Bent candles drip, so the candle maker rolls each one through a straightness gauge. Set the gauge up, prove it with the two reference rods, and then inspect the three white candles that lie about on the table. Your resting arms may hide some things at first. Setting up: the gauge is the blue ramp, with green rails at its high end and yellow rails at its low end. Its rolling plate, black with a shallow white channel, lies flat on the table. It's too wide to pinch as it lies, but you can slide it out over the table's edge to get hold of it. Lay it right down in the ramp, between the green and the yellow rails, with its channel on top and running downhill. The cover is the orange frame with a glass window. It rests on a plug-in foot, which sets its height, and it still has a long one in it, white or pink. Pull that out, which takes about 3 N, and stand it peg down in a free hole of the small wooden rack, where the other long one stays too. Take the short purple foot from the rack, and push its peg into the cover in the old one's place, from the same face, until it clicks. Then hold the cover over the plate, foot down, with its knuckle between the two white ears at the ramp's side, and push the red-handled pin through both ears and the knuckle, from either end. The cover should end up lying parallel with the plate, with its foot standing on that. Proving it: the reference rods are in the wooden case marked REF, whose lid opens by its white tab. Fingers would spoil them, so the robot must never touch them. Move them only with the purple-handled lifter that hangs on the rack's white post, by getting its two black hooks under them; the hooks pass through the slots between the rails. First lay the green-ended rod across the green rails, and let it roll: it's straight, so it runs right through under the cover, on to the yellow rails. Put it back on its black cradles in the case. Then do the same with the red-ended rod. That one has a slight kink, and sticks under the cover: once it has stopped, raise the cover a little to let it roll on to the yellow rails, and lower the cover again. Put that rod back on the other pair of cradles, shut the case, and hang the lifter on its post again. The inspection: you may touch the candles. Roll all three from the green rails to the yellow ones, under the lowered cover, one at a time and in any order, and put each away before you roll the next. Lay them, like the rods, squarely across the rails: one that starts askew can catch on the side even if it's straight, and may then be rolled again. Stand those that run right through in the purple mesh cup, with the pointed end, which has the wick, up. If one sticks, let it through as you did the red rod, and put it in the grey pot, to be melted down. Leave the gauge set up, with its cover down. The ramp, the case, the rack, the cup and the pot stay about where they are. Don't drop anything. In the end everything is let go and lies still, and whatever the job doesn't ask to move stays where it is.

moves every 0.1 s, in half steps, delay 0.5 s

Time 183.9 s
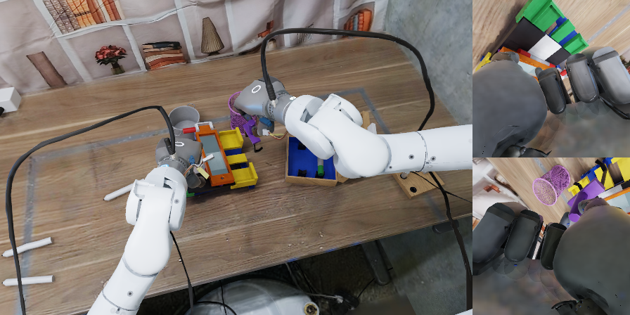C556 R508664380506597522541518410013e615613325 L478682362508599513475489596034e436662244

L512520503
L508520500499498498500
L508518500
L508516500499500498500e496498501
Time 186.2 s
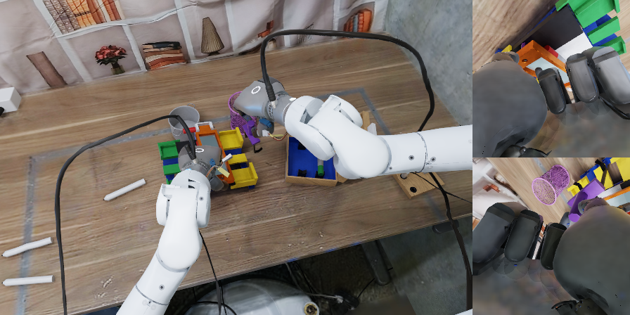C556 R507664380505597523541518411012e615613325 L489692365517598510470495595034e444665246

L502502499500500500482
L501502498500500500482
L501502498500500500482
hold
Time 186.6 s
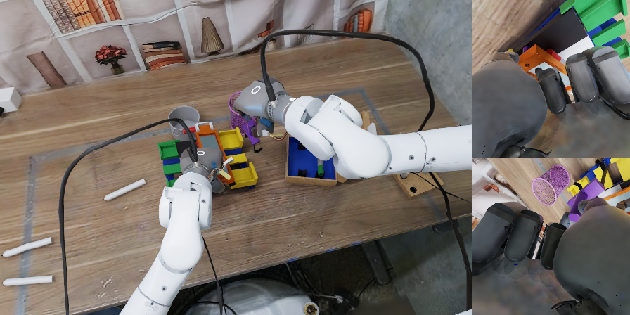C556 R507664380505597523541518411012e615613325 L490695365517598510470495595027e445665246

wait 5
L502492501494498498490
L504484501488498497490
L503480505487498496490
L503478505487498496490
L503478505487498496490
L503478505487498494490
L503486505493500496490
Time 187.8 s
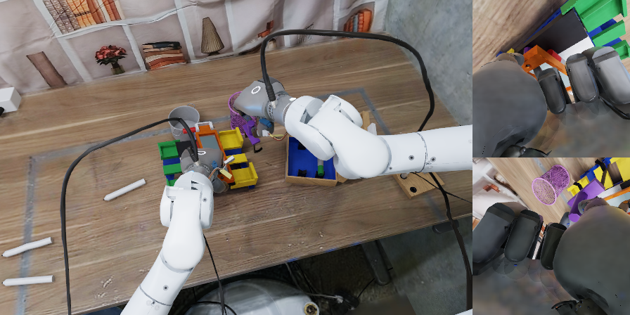C556 R507664380505597523541518411012e615613325 L490694364517598508469497595021e446665247

L501494502e490492514
Le492494508
hold
hold
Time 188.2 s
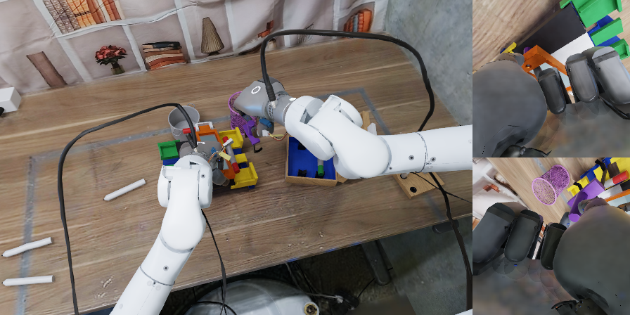C556 R507664380505597523541518411012e615613325 L491690365520598500467507594021e446664254

hold
hold
hold
hold
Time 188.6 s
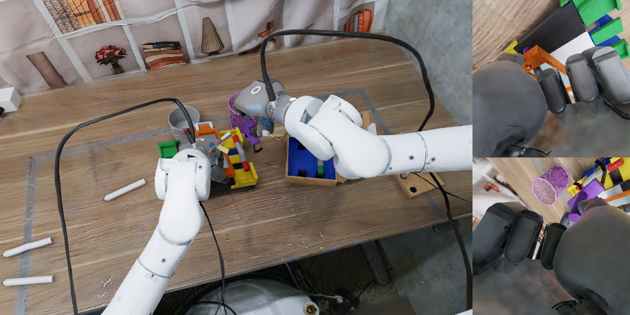C556 R507664380505597523541518411012e615613325 L491689365521598497467510594021e446662256

hold
L500508500506500502490
L499518498511502505490
L497522495513502506490
L497522495513502504490
L497518495512502503490
L497516495510502503490
L499508498506500502516
L499504498501500502516
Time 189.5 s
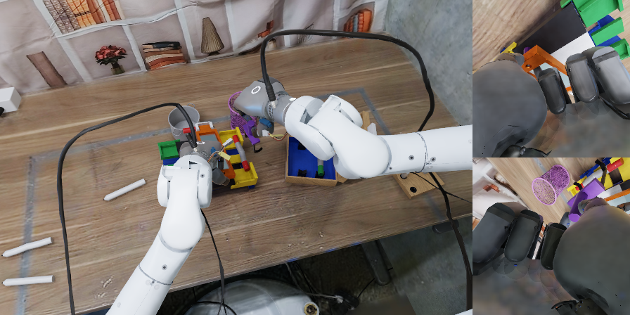C556 R507664380505597523541518411012e615613325 L491691365520598501468506594021e445663254

L500500500500500500513e493496502
hold
L493496502
L495496503
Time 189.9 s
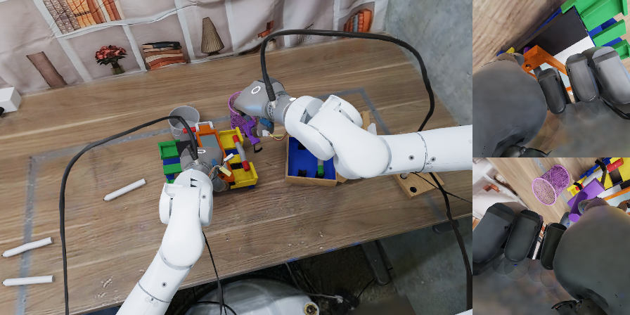C556 R507664380505597523541518411012e615613325 L490695365518598509469497595021e444665248

L495498503
L495498503
L495498503
L494472500503500503500
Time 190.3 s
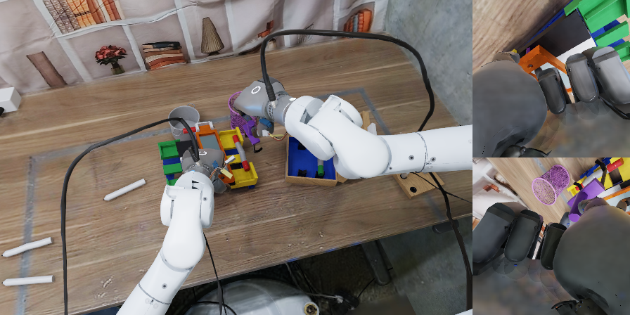C556 R507664380505597523541518411012e615613325 L491695364518598508469497595032e444664248

L490448499
L493458502
L492482506
L495498503
L496498501
L496498501
L496498501
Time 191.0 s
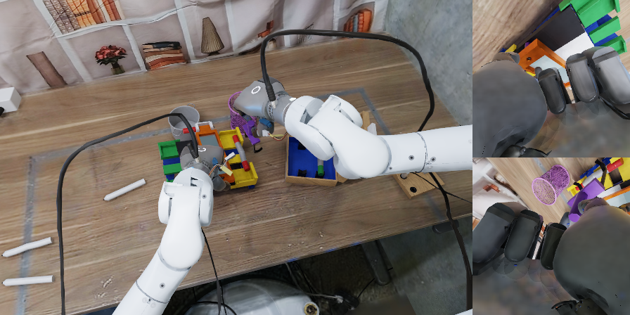C556 R507664380505597523541518411012e615613325 L491690364517598509470496595032e443664248

L496498501
L496498501
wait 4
R482514514490510506490 L498478499
R463528527480520511490 L496454499
R473518522486514506490 L497458503
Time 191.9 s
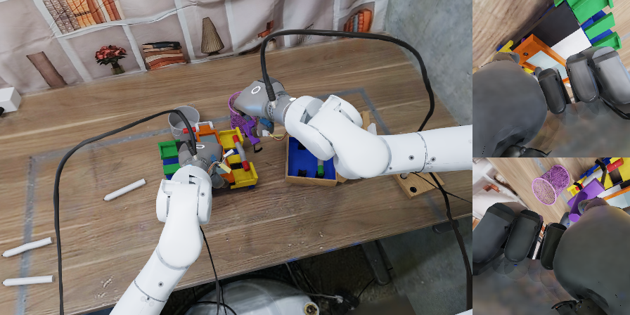C556 R507664380505597523541518411012e614613326 L490689364516598510470495595032e442663249

R478518519490510506490 L500480506
R476524520488512507490
R476526520488512507490
R484516514493508504490
R492516508 Le489494503
R497518503 Le486494504
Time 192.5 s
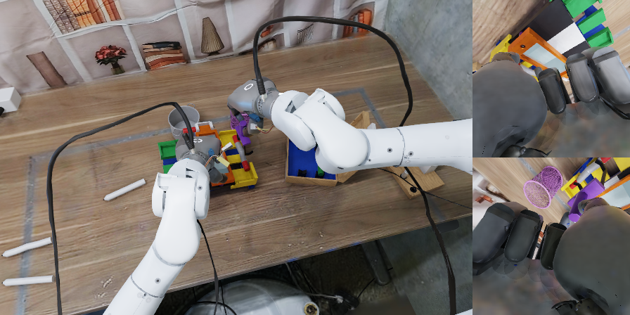C556 R503667383503599513533512406012e608616328 L489683364516598510469495595032e442663251

R500520500
R498520499
R498520499
R498518499
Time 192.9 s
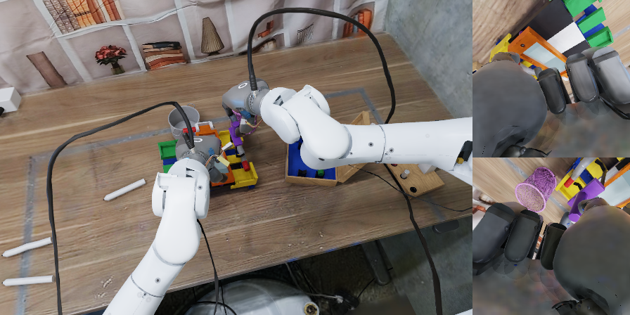C556 R499672386499600506526506404012e602619330 L489683364517598510469496595032e441663251

R498518499
R498512499
R499506498 Le489494503
R498502499 Le489494503
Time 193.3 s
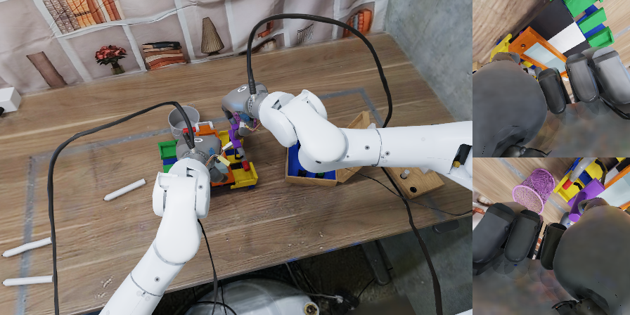C556 R498675386499600506525506403012e601621329 L489683364516598510469496595032e440662252

hold
hold
hold
hold
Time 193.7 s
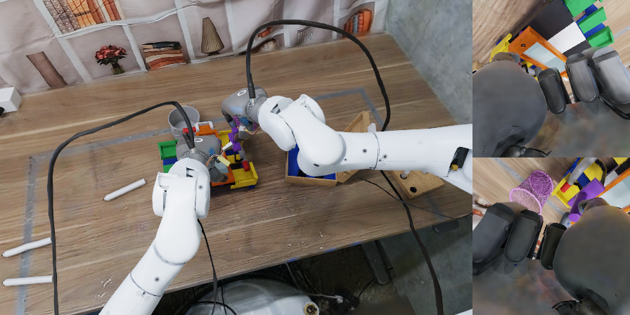C556 R498678386499600506525506403012e601622329 L489683364517598510469496595032e440662252

R496508501501498502490
R489514503501494502490
R496514501
R501504502
R498512501
R496526501
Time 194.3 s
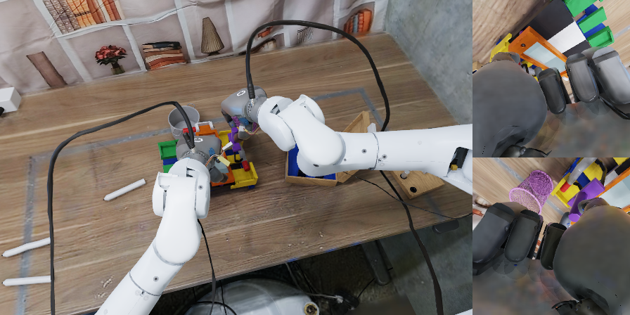C556 R498678386499600506526506404012e601622329 L489683364516598510470495595032e439661253

R497536497
R497540495
R499526498
R501510498
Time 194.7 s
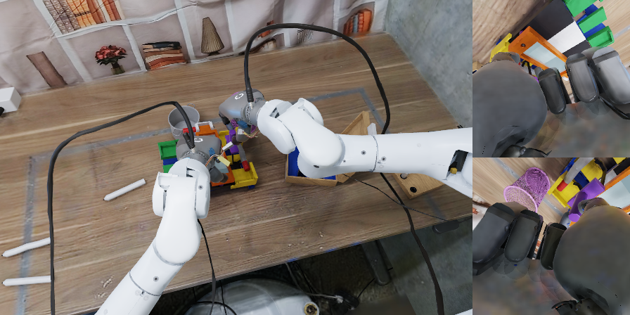C556 R496680387498600506528507404012e601624328 L489683364516598510470495595032e439661253

R510502503
R519502507
R524502509
R524500509
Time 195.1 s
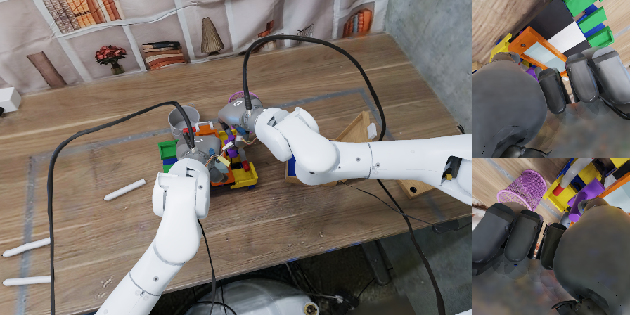C556 R496686386498600506528507404012e600626327 L489683364516598510470495595032e439661253

R515500504
R506498502
R500484500
R502470501
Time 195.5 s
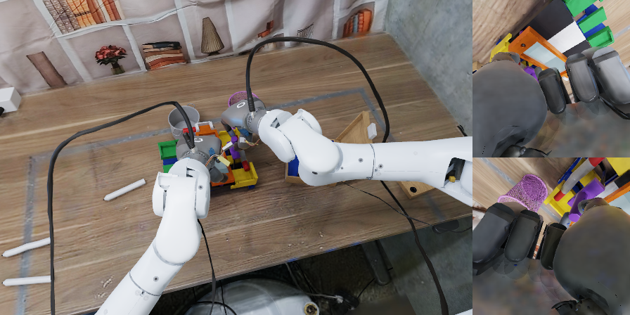C556 R498688387498600506528506404012e602627326 L489683364516598510470495595032e439661253

R503460503
R503460505
R505460505
R505458505
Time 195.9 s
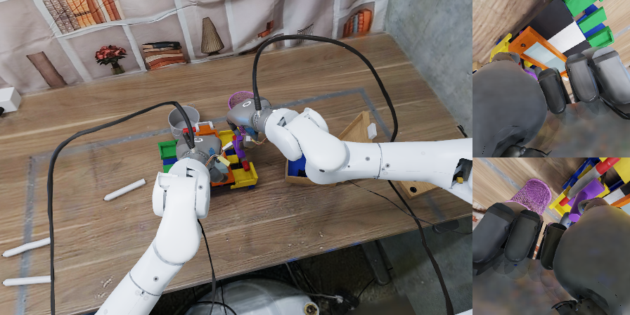C556 R501688388498600506527506404012e604626326 L489683364516598510470495595032e439661253

R502470507
R500484506
R499494502
R499494502
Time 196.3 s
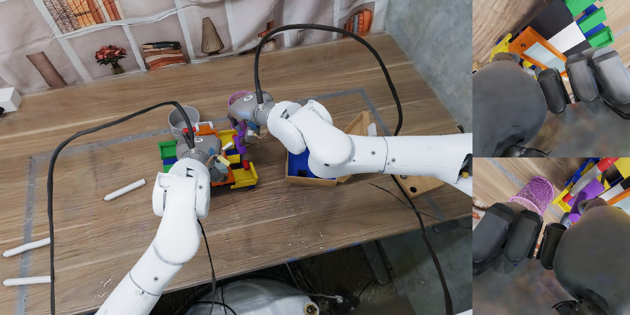C556 R502683388498600505528506404012e605624326 L489683364516598510470495595032e439661253

R499494502
R499496502
hold
hold
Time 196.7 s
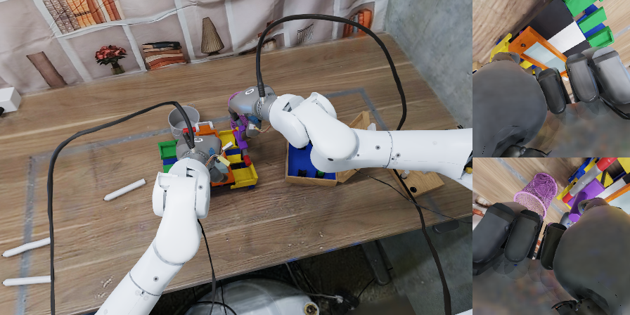C556 R502679388498600506528506404012e606622327 L489683364516598510470495595032e439661253

hold
R508468500
R514436502500502500490
R545422511503514503490
R573430512503524503490
R581462506500524500490
R572482504500520500490
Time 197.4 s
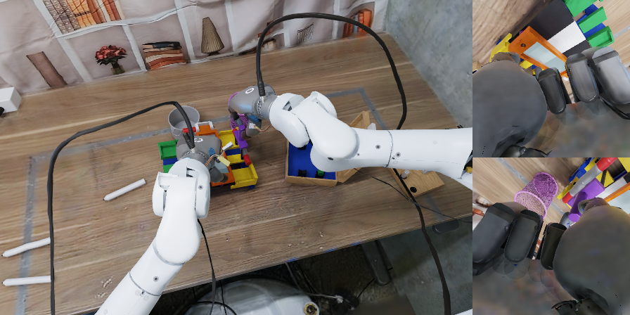C556 R503678388498600505528506404012e607621327 L489683364516598510470495595032e439661253

R570496501500520500490
R571512499500520500490
R568528496500520500490
R566538496500520500490
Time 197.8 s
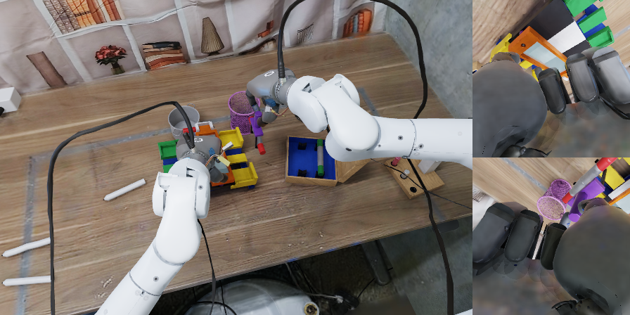C556 R514666390498600506516506402012e612615326 L489683364516598510470495595032e439661253

R560548492498516499490e521530471
R554552492499514498490e519534470
R546550492498512499490
R537542494498510499490
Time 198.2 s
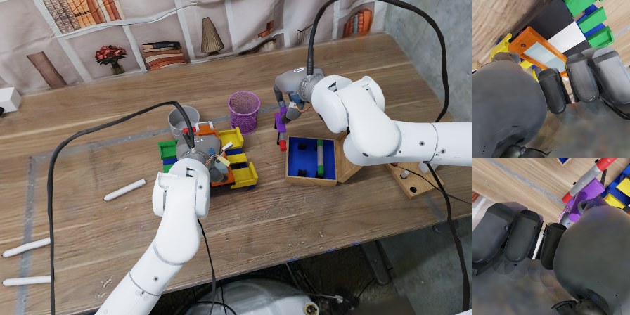C556 R528665391499600507501507400012e619614322 L489683364516598510470495595032e439661253

R524534496499506498490
R511532499
R507530498e500530485
R505526497e499530483
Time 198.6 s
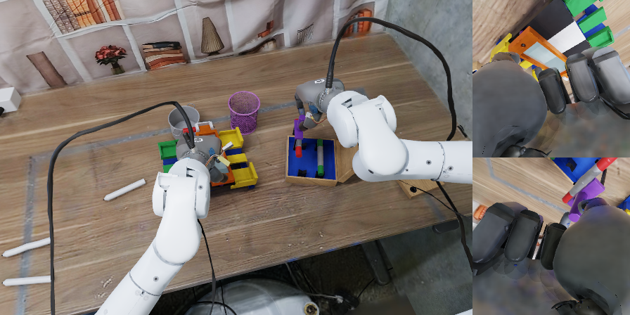C556 R538671390499600508491508401012e622618317 L489683364516598510470495595032e439661253

R505526495498502501490
R505522497
R504518499
R504518499
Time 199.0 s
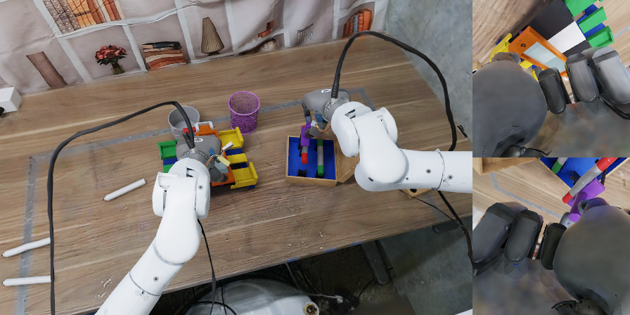C556 R543678390501600508487508401012e624621314 L489683364516598510470495595032e439661253

R502516499e496522491
R501510498e496520493
R502508499
R502504501
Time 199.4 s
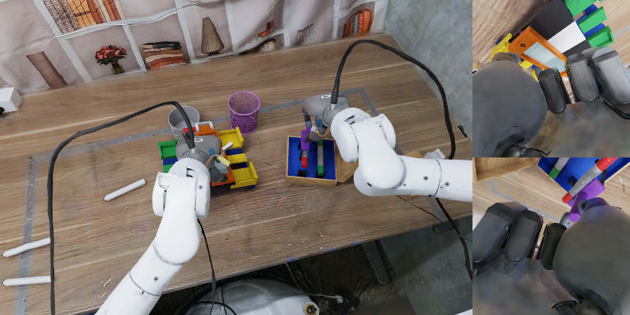C556 R544682390500600507486507401012e624625312 L489683364516598510470495595032e439661253

hold
hold
hold
R500522500501502498490
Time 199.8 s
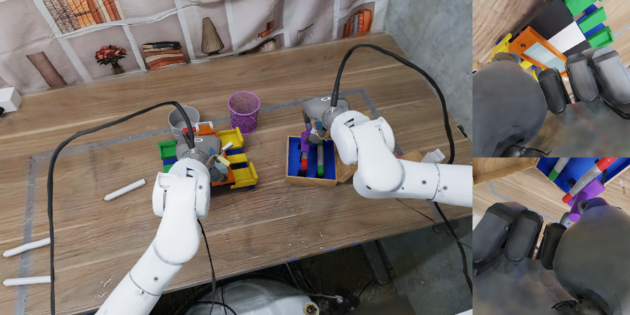C556 R544684389500600507486507401012e623627311 L489683364516598510470495595032e439661253

R499540502
R501546496
R503540497
R501532498
R501528498e492530483
R501516498e494524486
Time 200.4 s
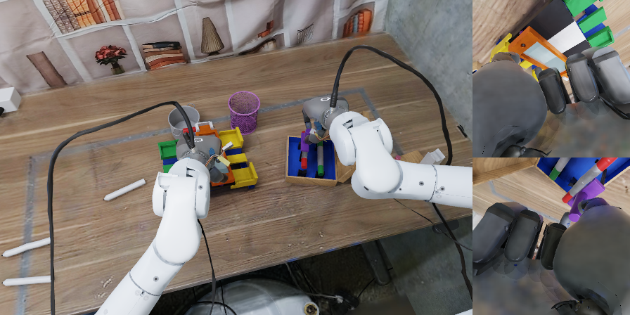C556 R544686390500600508486508401012e623628311 L489683364516598510470495595032e439661253

R502514494
R490506497
R479502500
R473502501
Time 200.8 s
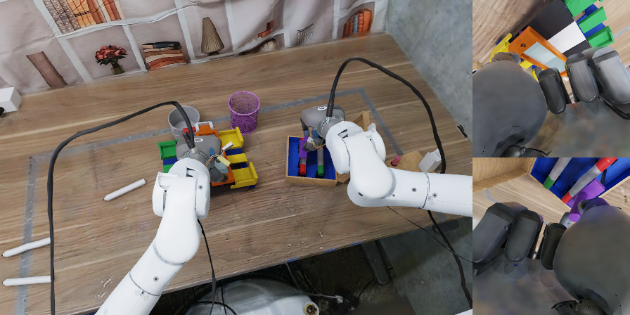C556 R544692390501600508486508401012e622632309 L489683364516598510470495595032e439661253

R472502503
R483502501e483516501
R496502501e493512496
R502486499
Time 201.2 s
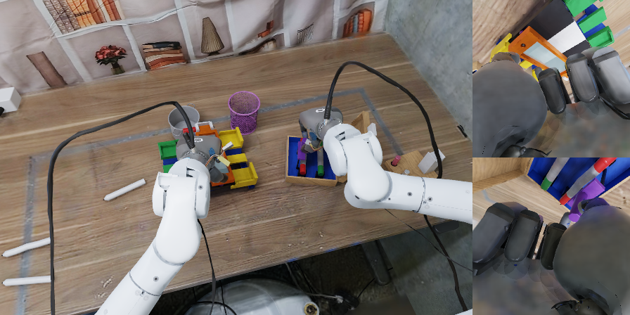C556 R542694390501600507485507401012e620635308 L489683364516598510470495595032e439661253

R503464497
R499446502
R497446503e500490508
R498468501e498500501
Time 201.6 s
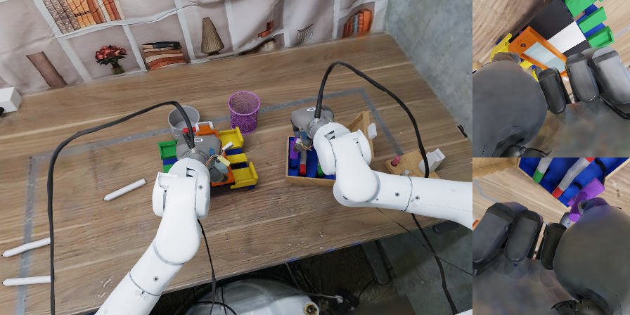C556 R538693391501600508486508401012e616637310 L489683364516598510470495595032e439661253

R496490499
R499504496
R499502498
hold
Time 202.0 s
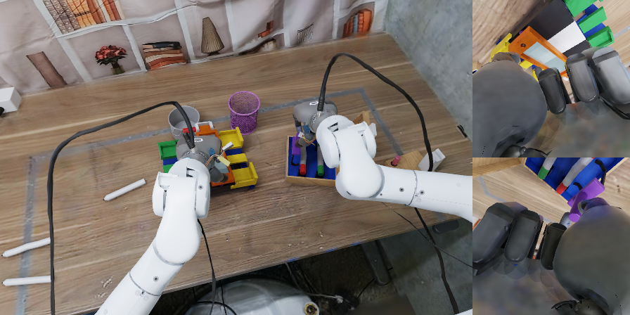C556 R539687390501600507485507401012e617635311 L489683364516598510470495595032e439661253

hold
R509464496
R518426497498498499490
R541398503502494501490
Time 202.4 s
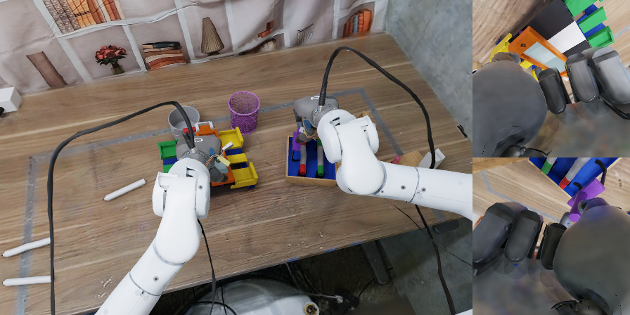C556 R539684391501600507485507401012e617635311 L489683364516598510470495595032e439661253

R557396504504490501490
R569396505506490500490
R570398503504492499490
R572398504504492499490
R574398504506492500490
R584406505509490498490e541468412
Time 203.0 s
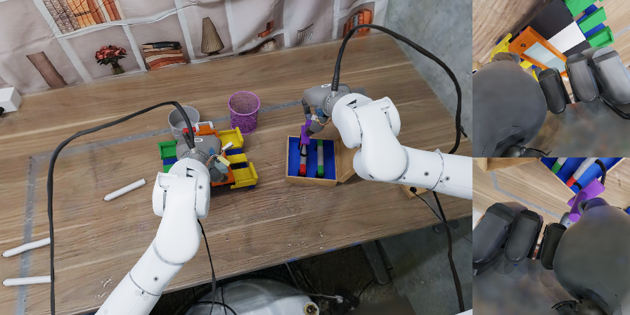C556 R544672389501600504488504401012e624625310 L489683364516598510470495595032e439661253

R592418499505488497490
R605442488498488499490e521584417
R625448492498490499490e516592419
R632460496500494500490e512576429
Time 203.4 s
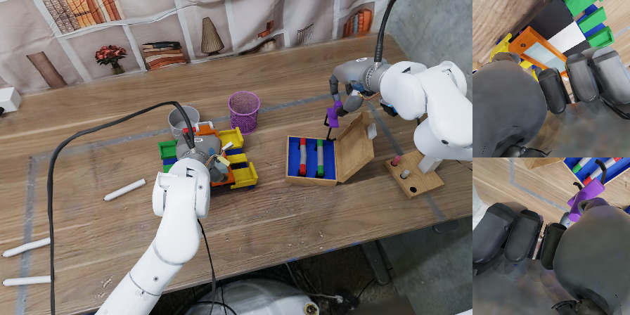C556 R557654388499600504495504400012e637609301 L489683364516598510470495595032e439661253

R610480500501498502490
R582494496500494500490
R580500496498492501490
R578510497499492502490
